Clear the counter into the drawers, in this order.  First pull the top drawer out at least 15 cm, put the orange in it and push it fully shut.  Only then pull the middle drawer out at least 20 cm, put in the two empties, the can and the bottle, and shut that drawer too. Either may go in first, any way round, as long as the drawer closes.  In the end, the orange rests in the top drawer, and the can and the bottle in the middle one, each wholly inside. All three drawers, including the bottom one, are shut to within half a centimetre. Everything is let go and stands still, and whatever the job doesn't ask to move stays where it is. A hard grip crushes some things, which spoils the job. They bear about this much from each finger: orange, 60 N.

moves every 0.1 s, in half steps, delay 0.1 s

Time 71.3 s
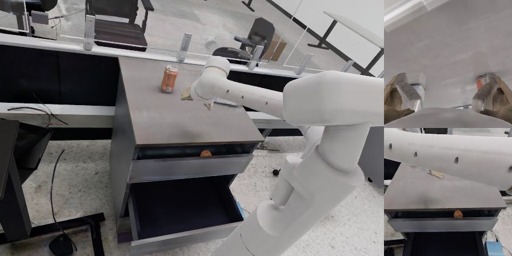C540 R550653465502582557599506488110e634602388

R481496523504496498500
R481496523504496498500
R481496523503494500500
R482498522
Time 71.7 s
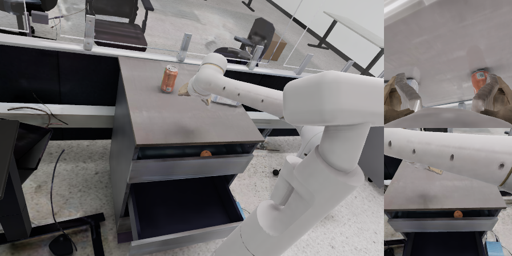C540 R547652470500581559600505492110e632602391

R484496523504496498505
R481496523504496498505
R481496523503496500500
R481498523503496500500e482494505
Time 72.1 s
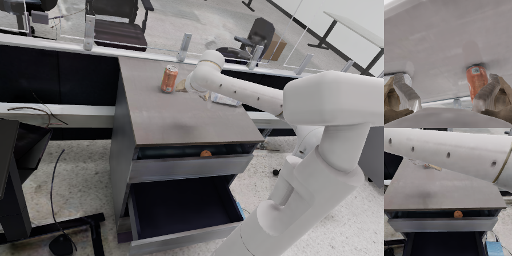C540 R544651475499579561600505494115e629603393

R481498523504496498500e480494503
R475490518504492498500
R477490519506494500500
R484494523506496500500
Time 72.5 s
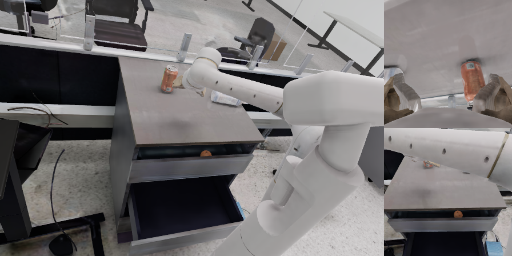C540 R541650480498577564600504498115e625603395

R481496520503496500505
R482496525503496500505
R480498525504496498500
R481498523504496498500
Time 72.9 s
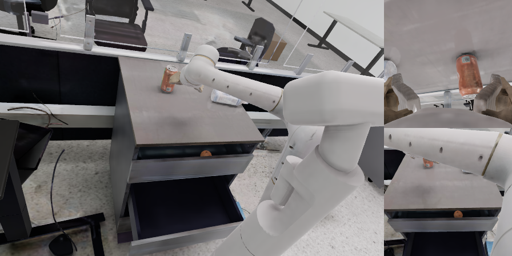C540 R537648485497575566600504500119e623604397

R479496522503494500500
R482496525503494500500
R482496525504496498500
R482498522
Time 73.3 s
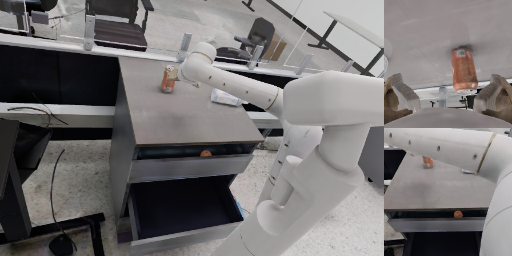C540 R534647490495573568600503504119e620604399

R479498522503496500500e480498503
R481496523504494498500e482496502
R481492518504494498500
R481492518
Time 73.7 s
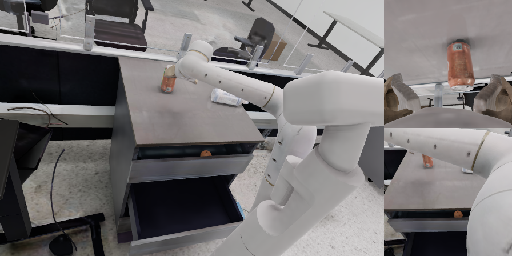C540 R531646495494572569600502507119e616605401

R485498519503496500500
R485500516
R488498516503498500500
R489498514
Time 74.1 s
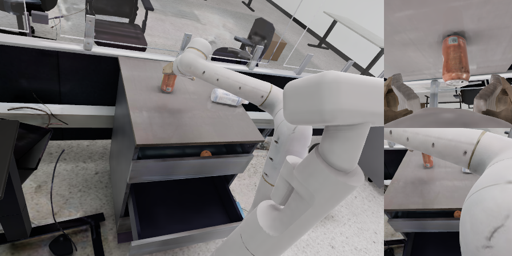C540 R528645498493570571600502509119e614605402

R489498512503496500500
R489498512
R493500507
R493500507501498499506
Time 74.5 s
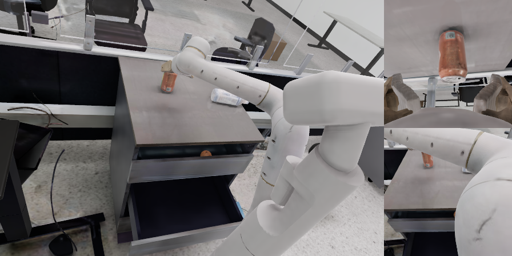C540 R527645500492570571599502510119e612606403

R493500507501498499506
R493500507
R493500507
R492498509503498500500
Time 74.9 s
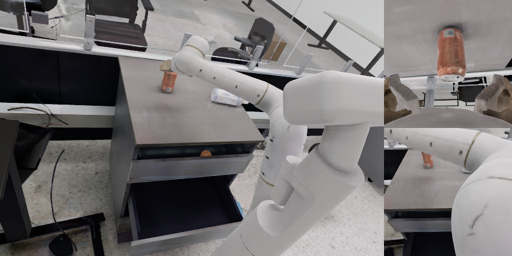C540 R526644502491569572599501511125e611606404

R492498509
R493500507
R493500507500498500500
R493500507
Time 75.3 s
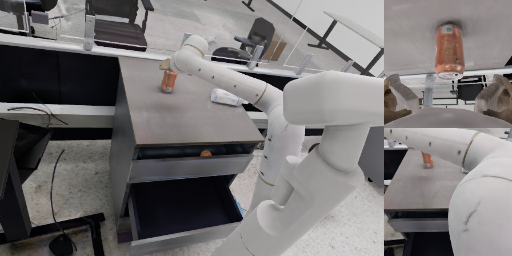C540 R525644504491568572599501512125e610607405

R493500507503498500500
R490500507
R493500504
R496500502
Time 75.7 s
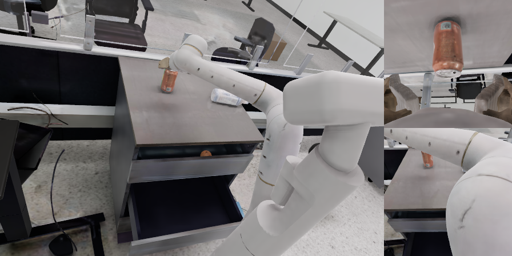C540 R523643505490567573599501513125e609607405

hold
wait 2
R499512507
R498520514
R501528517
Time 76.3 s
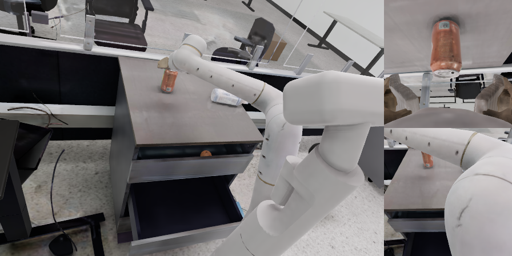C540 R522645506490567573599501513125e609608406

R505518513
R503518514
R502522518
R502528518
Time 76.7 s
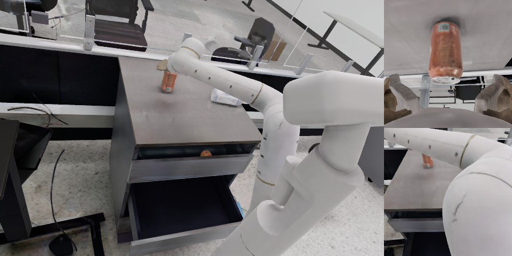C540 R522649509490567573599501513125e608609407

R503528520
R505518513
R505518513
R502520516
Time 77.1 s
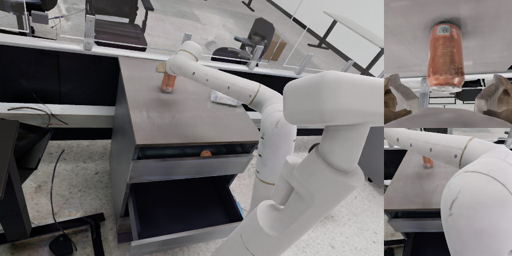C540 R522652511490567573599501513125e607610409

R502528518
R501528520
R503518514
R503518514
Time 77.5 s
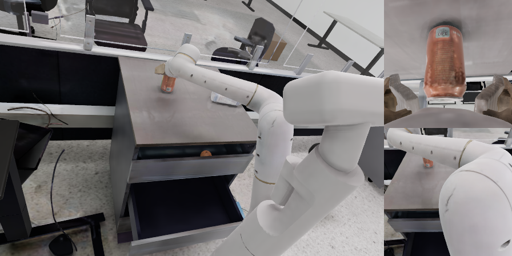C540 R522657514490568573599500513125e605611410

R503520517
R502526518
R502518513
R504508507500500500460
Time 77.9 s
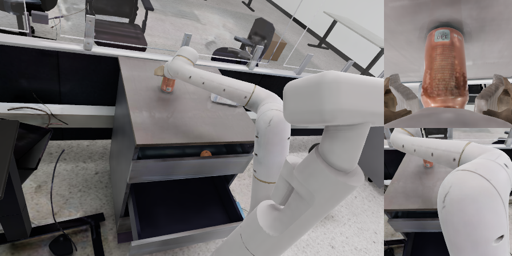C540 R521661517490568573599500513125e605612412

R504500504500500500460
R504500501500500500460
R503500500500500500460
R503500500500500500460
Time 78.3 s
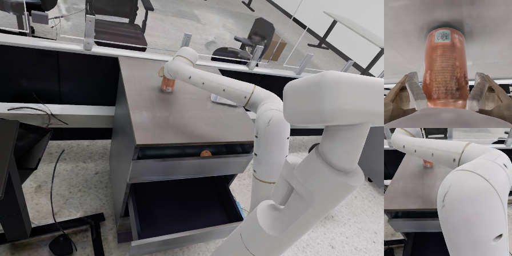C540 R521661517490567573599500513067e605613412

R503500500499500501460
R503500500499500501460
R503500500500500500460
R501500501500500500460
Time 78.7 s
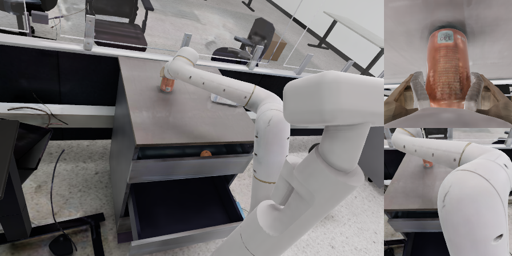C540 R522661517490568573599500513066e605612412

R503488494
R504478490
R504478490
R502476489
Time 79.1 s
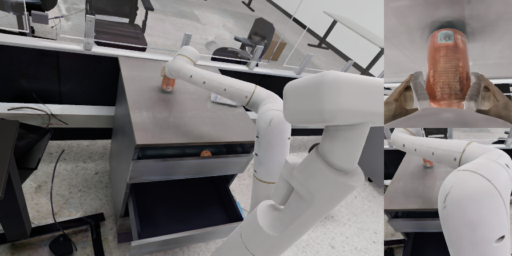C540 R522659517490568573599500513066e605612411

R502472486
R501468484
R501470484
R502470483
